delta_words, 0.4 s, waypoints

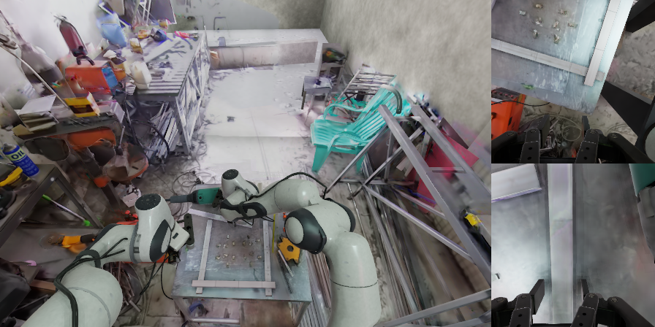R -74 1091 667, 1 100 0, 25 0 97, 49. L -278 894 402, 1 100 0, 25 0 -97, 44. Camera 1107, -1 71 70, 100 2 0

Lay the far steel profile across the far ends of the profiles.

R left 1 away 1 tipaway 0 open 1 L left 2 up 8 away 3 cw 1 close 1
